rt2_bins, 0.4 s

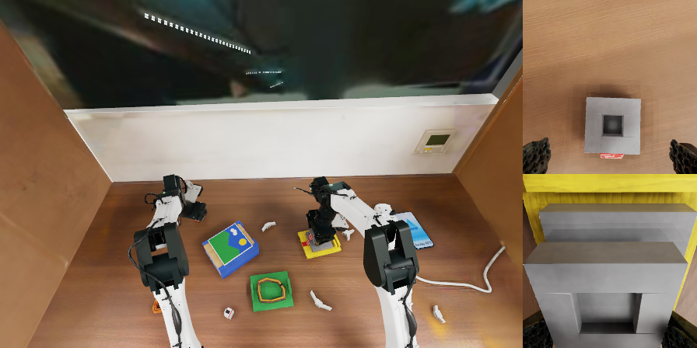R 426 -102 58, -1 16 -99, -97 -23 -3, 60. L 542 359 57, 48 -13 -87, -27 -96 -1, 71. Camera -49 68 882, 69 2 -72, 0 -100 -3

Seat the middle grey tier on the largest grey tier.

0 128 128 128 128 128 128 115 128 128 128 128 128 128 49
